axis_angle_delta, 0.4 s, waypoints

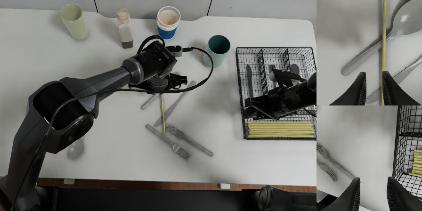R 234 -274 121, -2 42 -91, -1 -91 -42, 28. L 321 -9 75, 6 0 -100, 9 -100 0, 16. Camera -1 -1 845, 33 -1 -94, 1 -100 2

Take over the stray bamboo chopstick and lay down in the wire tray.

right position: 0.0 0.0 0.0; rotation: -0.60 -0.31 -0.74 0.1; gripper: 2.8
left position: -0.8 -1.6 0.1; rotation: -0.03 0.91 0.42 1.1; gripper: 1.7
